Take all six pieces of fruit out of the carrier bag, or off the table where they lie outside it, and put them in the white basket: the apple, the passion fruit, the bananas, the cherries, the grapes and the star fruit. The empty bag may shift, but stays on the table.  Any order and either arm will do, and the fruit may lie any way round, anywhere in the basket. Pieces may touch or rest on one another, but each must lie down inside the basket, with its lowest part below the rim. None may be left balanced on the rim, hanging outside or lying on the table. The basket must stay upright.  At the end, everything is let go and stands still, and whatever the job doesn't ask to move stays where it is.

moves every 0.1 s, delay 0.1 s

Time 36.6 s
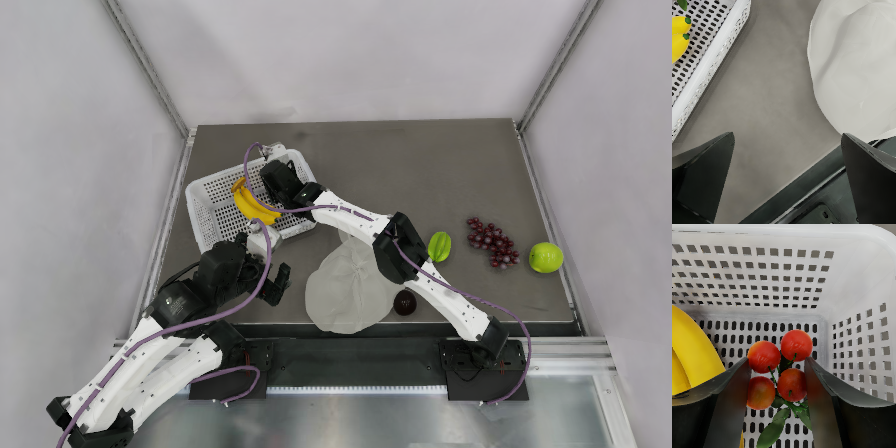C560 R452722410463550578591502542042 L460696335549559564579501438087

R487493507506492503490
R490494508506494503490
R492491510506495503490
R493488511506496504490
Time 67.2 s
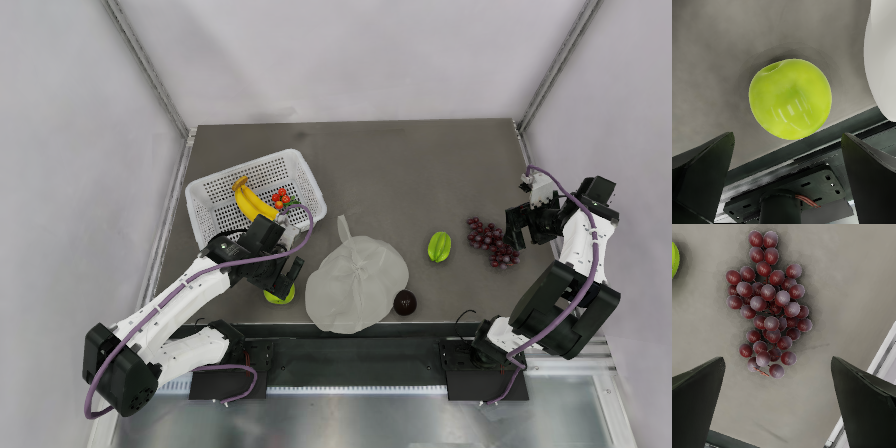C560 R609710363475579556592502539086 L455718334518594531586500449087

hold
L501510501
L503520503
L505532505
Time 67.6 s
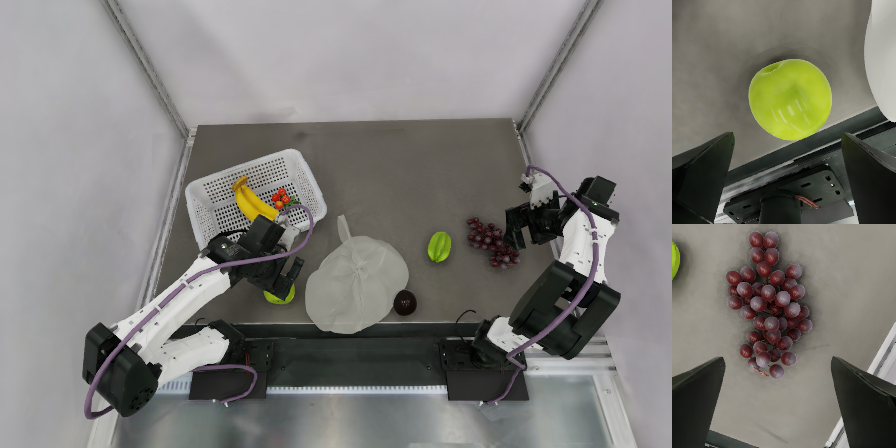C560 R609710363475579556592502539086 L455719334517594530586500449087

L507535508
L507526510
L508521510504500498500
L508517511505500497500
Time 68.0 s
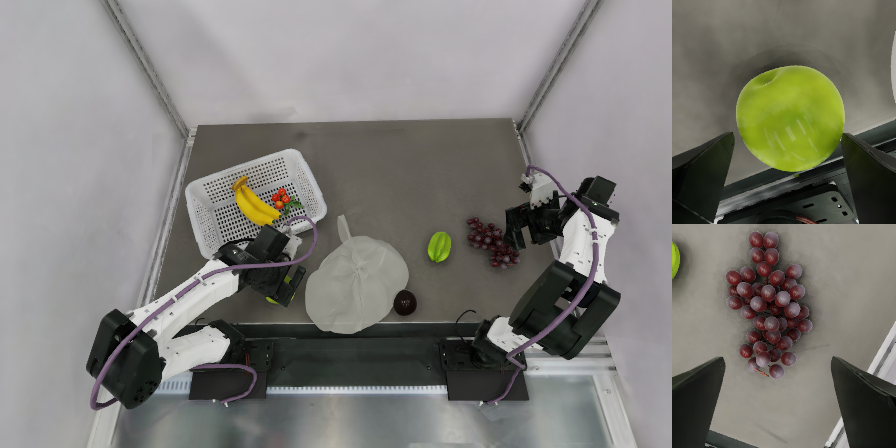C560 R609710363475579556592502539086 L454730333516595527586501449087

L507518509504500498500
L505517507
L505510507
L505507506
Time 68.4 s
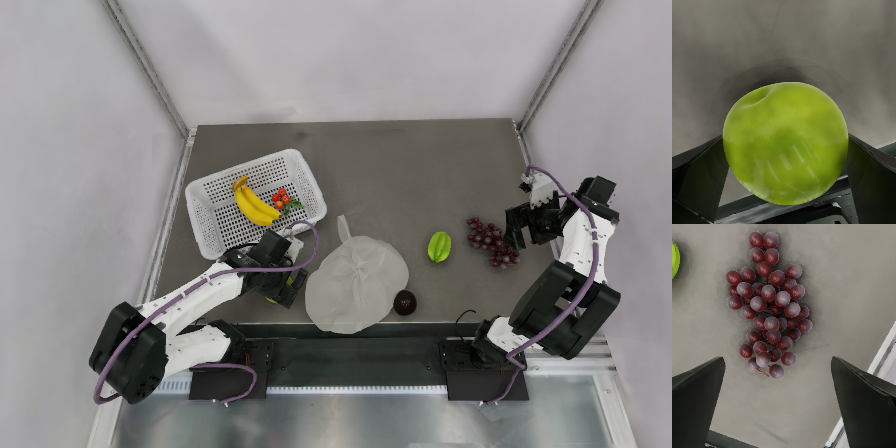C560 R609710363475579556592502539086 L455735334516594529586500449087

L504507506
L503509504
L503510503
L502510503
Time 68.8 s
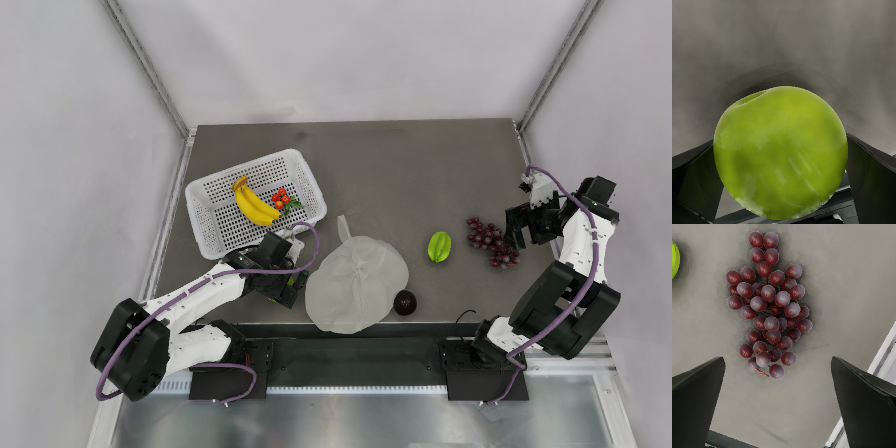C560 R609710363475579556592502539086 L456738335517594530586500449087

L503507503
L503505503
L503502503
L502501503
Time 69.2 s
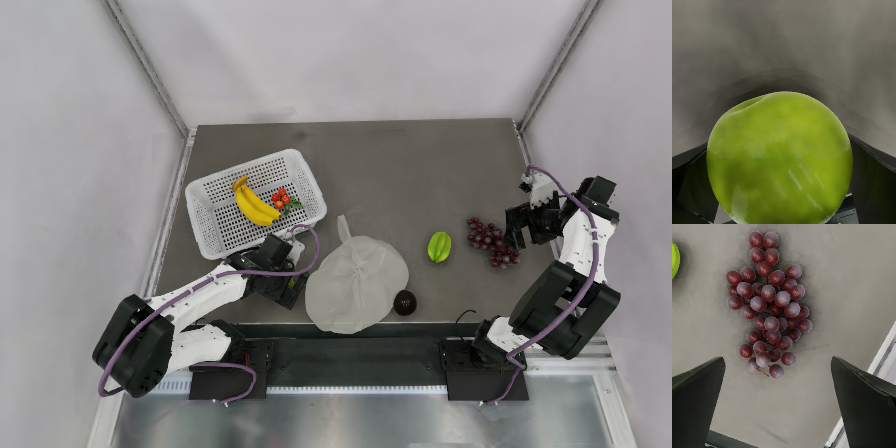C560 R609710363475579556592502539086 L456740335517594530586500449087

L502501502
L501501501
hold
L500501501500499500460
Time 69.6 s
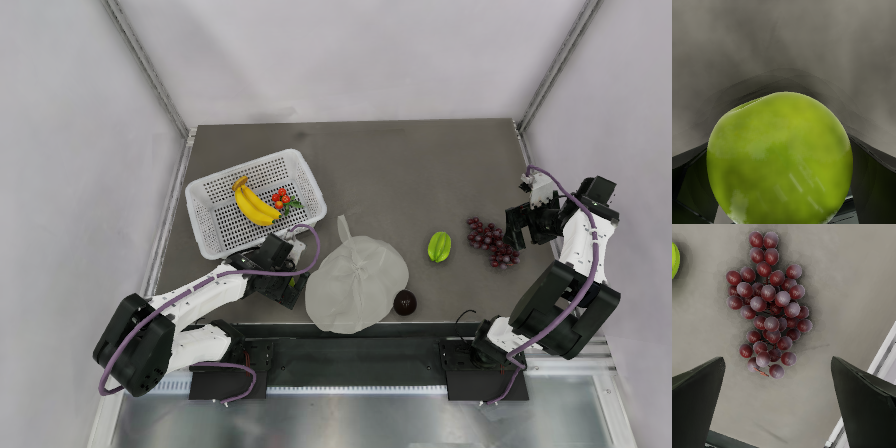C560 R609710363475579556592502539086 L456740336518593531586500449087

L500501501500499500460
L500501500500499500460
L500500500500500500460
L499500500500500500460
